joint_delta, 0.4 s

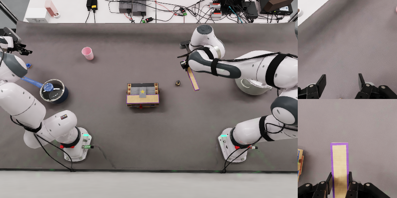R joints 7 -3 29 -128 1 125 22, 410 -215 235, -1 0 -100, 25 -97 0, 32. L joints 33 25 7 -102 -40 134 110, 596 904 186, 42 -19 -89, -67 -73 -16, 65. Camera -154 26 1214, 34 1 -94, 1 -100 -1

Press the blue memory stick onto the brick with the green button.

R525584526571469506469468 L542556505543486485486499
